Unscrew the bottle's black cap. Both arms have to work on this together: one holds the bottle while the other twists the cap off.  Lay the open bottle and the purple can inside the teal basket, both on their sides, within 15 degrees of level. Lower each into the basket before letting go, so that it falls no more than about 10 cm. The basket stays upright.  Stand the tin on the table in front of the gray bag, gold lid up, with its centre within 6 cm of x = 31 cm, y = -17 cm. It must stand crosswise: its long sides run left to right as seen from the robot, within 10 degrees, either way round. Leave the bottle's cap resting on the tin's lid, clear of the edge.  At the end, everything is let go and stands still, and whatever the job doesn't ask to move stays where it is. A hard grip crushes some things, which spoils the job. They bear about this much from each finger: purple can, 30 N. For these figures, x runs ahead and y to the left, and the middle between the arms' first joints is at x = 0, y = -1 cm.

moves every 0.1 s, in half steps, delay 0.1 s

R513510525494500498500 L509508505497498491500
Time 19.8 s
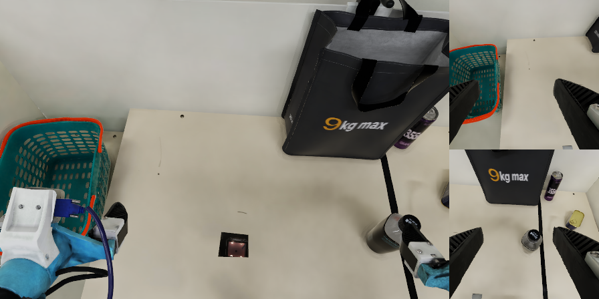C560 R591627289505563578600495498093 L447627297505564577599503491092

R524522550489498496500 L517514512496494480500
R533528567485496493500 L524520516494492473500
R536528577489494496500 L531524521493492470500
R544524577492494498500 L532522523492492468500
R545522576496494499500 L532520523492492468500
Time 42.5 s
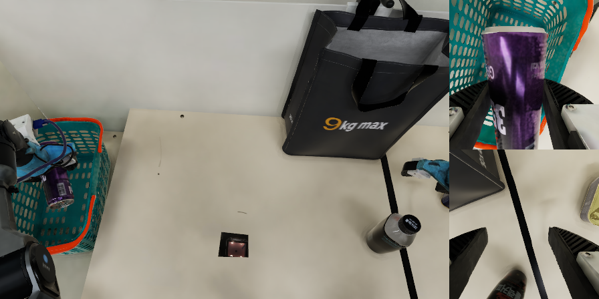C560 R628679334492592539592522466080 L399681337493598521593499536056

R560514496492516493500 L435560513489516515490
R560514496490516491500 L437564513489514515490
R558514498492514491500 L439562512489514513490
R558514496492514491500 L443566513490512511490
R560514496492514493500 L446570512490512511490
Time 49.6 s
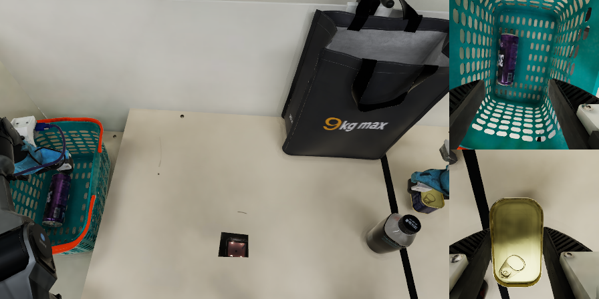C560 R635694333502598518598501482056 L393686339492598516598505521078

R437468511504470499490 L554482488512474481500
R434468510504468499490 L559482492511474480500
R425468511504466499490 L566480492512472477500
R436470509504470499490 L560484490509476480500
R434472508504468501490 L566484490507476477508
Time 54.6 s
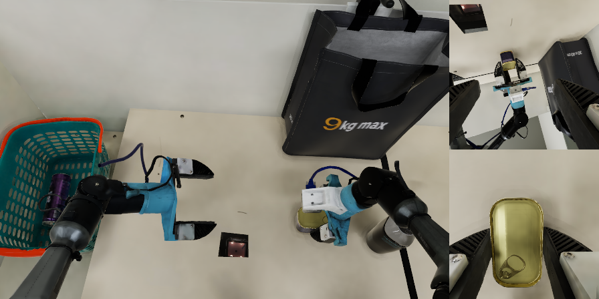C560 R562701314473596500506501600056 L498667315581554521492475596092

R495504496 L499506502
R497502497 L499504502
R497502497
R499502497
hold
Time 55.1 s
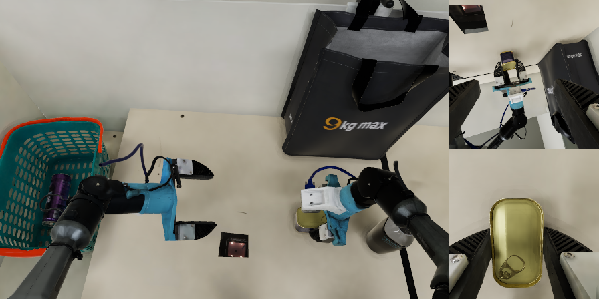C560 R561701314473596501506501600056 L498668315581554521491476597092

hold
R501502498500500500523
R501500498500500500523
R511460497500500500513
R527408502
R537384503509512499500
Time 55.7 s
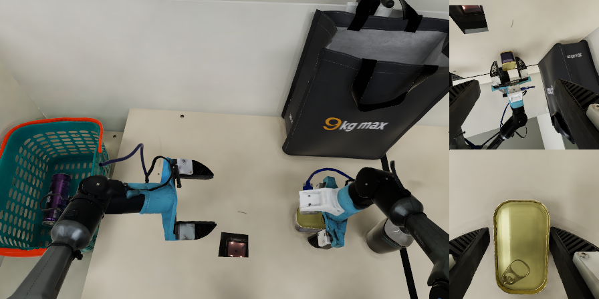C560 R560701313472596497505505600074 L498668315581554521491476597092

R547380503513526498500
R549402499514538496500
R547420498516546497500
R545430498518550497500
R544434495518550497500
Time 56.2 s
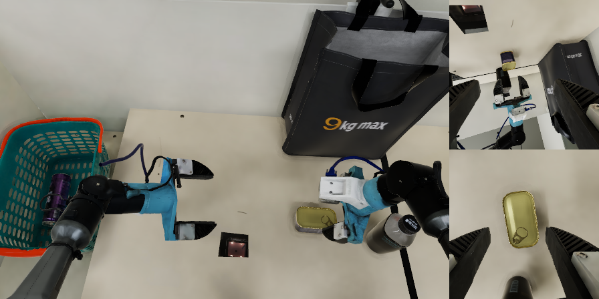C560 R567682312473596509527498596073 L498668315581554521491476597092

R546436494517550499500
R547434498520552498500
R547434498521552499493
R547434496521552499493
R550436495519552500500
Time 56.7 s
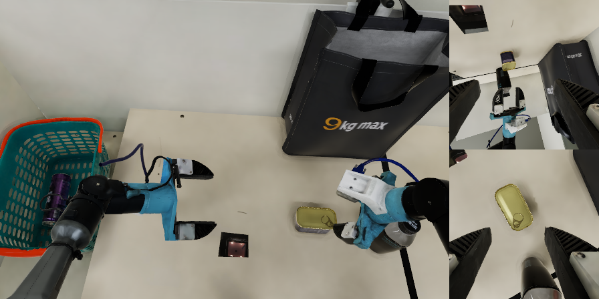C560 R573672310478594525557491582067 L498668315581554521491476597092

R552438494518554502500
R554444490518554504500
R552448488518554504500
R553454486516552503500
R555456486515554505500
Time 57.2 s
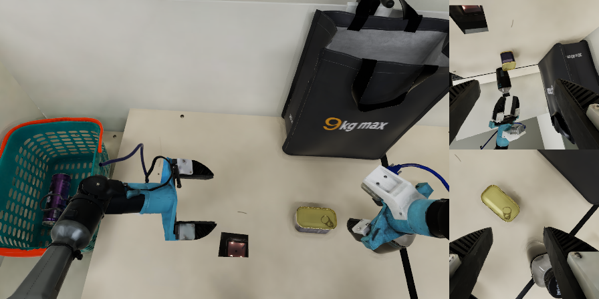C560 R581663308487592538581488557067 L498668315581554521491476597092

R556462484515554507500
R556466482515554507500
R554470482513552506500
R554472482513552506500
R557474481513552506500
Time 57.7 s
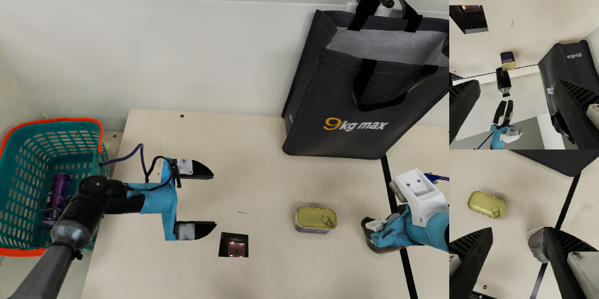C560 R588660304494590544595492529067 L498668315581554521491476597092

R555476480513552506500
R542478486511538504500
R540480488512534502500
R537480489512530502500
R537480489512530502500
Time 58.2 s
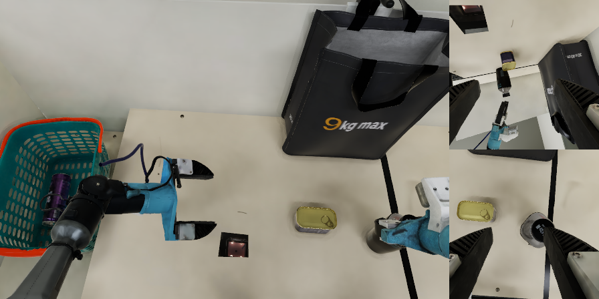C560 R595660301502589546600498500067 L498668315581554521491476597092

R535478490513526500500
R532478492511524499500
R530478491511524497500
R530480491511524499500
R530480491511522497500
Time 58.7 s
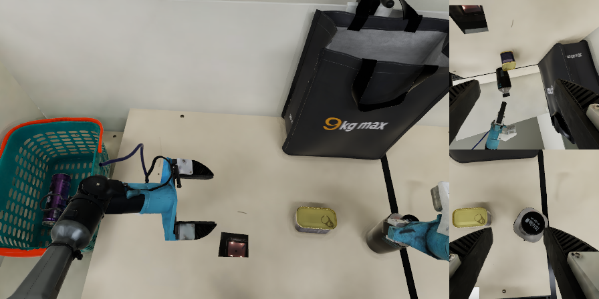C560 R598659299506588547599501485067 L498668315581554521491476597092

R525480495509514497500
R520480498510510495500
R517480499508506494500
R515480499508506494500
R515480501508504494500
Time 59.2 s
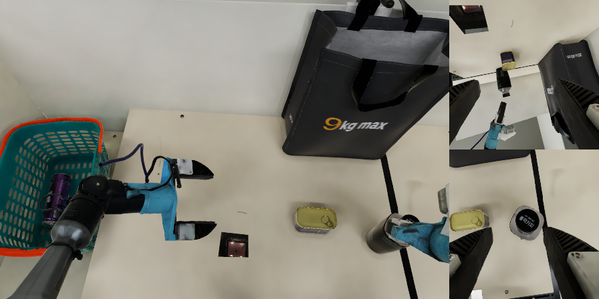C560 R600659298507588547598502481067 L498668315581554521491476597092

R515480501508504494500
R513482500508502496500
R508486501507502498500
R506490502
R501494504
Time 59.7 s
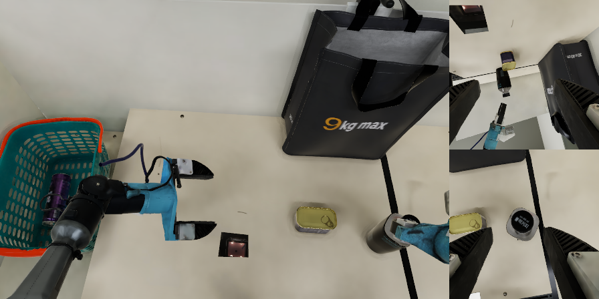C560 R602657298510586550598501478067 L498668315581554521491476597092

hold
hold
hold
hold
hold
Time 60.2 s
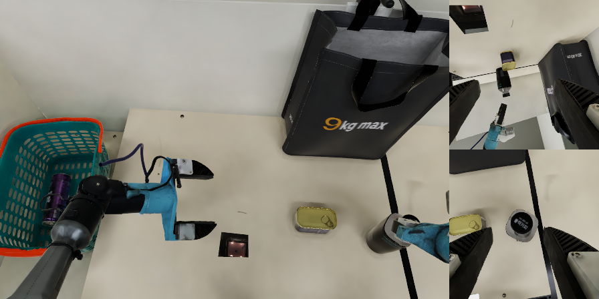C560 R602657298511586550598500479067 L498668315581554521491476597092

hold
R505528512489502503500
R511554525477502505500
R512550523480502504500
R510546522480502504500
R506538519480502504500
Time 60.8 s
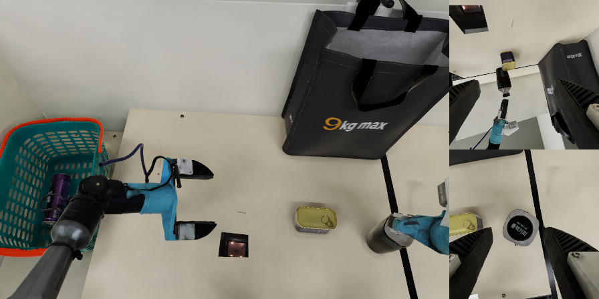C560 R603664302509591541598501478067 L498668315581554521491476597092

R505534516484502503500
R503530509489502503500
R502520501493502502481
R500512500496502501481
R501510498497502501489
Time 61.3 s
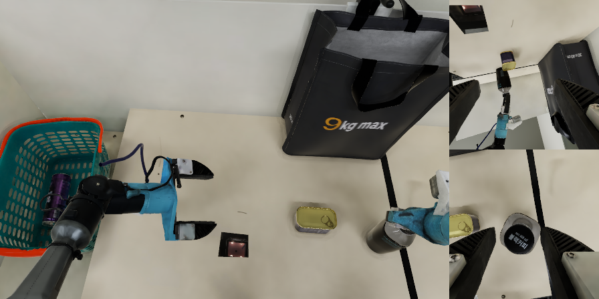C560 R604667304507593536598501478054 L498668315581554521491476597092

R499510497
R499510497
R499510496
R499510496
R499508496496500501460
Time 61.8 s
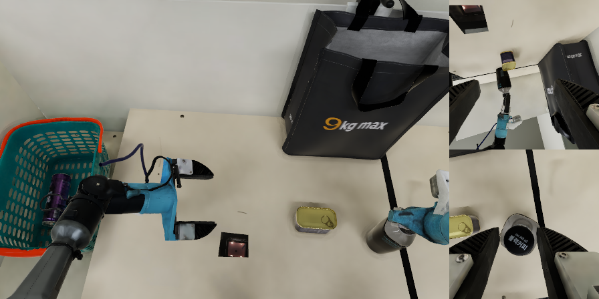C560 R604668305507593536597501477048 L498668315581554521491476597092

R499506496498500499460
R499504497498500499461
R499504497498500499461
R499502497498500499461
R485464501511500499490
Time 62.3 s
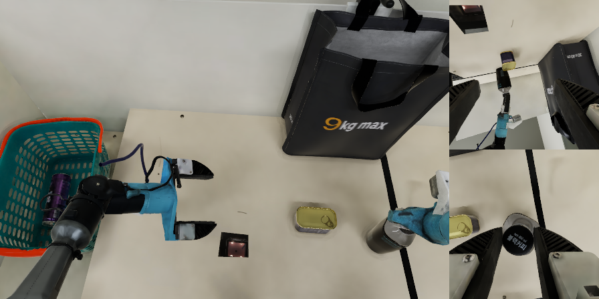C560 R604668305508593536597501477040 L498668315581554521491476597092

R468426507524502497490
R441404512532506506490
R424392520537512516490
R418412520528516524490
R417432517520516528490
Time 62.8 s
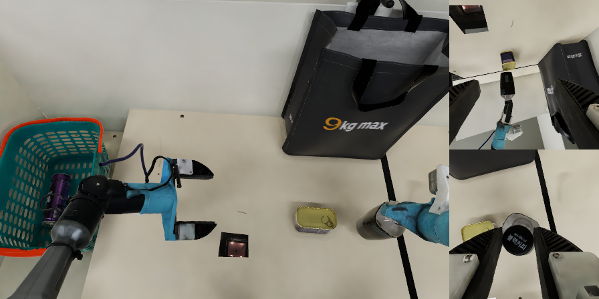C560 R592655307504587549596511473040 L498668315581554521491476597092

R426448514515516526490
R424460513510514526490
R422468515505514529490
R424476515501514528490
R421486516498514527490
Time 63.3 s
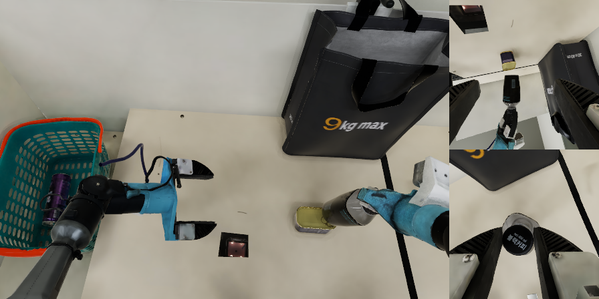C560 R576650310493585553589529464040 L498668315581554521491476597092

R415492515494514525490
R420494514495514523490
R420498512493514523490
R419500511491514522490
R422500515491514520490
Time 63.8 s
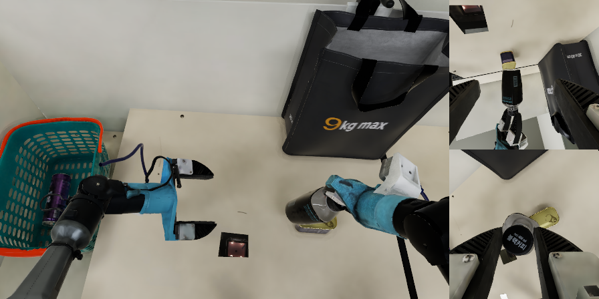C560 R559652311485587547579539453040 L498668315581554521491476597092

R420500514491516520490
R416502513491516520490
R418500513491516520490
R419500516495516522490
R423498517498514520490
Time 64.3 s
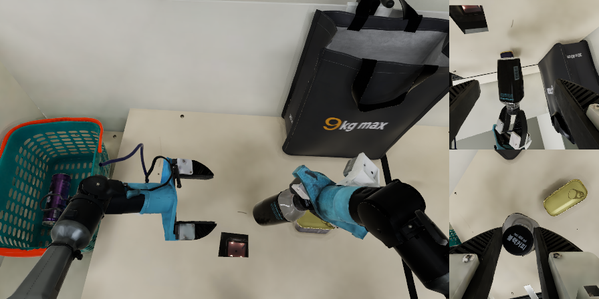C560 R543657313480589540569542441040 L498668315581554521491476597092

R428496515500512519490
R439492514501510517490
R448490512501508515490
R458488512502508513490
R465486510502506513490
